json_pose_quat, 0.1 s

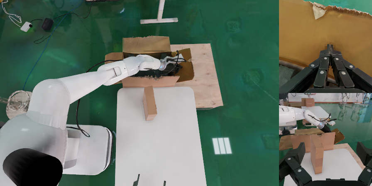R 373 -59 466, 19 98 -9, 98 -18 5, 95. L 604 610 98, 69 30 -66, 39 -92 0, 0. Camera 320 61 1122, -1 31 -95, 100 4 0
{"right": {"position": [0.373, -0.059, 0.466], "rotation": [0.414, -0.557, -0.486, -0.531], "gripper": 0.095}, "left": {"position": [0.604, 0.610, 0.098], "rotation": [0.085, -0.892, -0.180, -0.406], "gripper": 0.000}}

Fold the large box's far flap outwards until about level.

{"left": {"position": [0.615, 0.606, 0.075], "rotation": [0.087, -0.888, -0.197, -0.405]}}
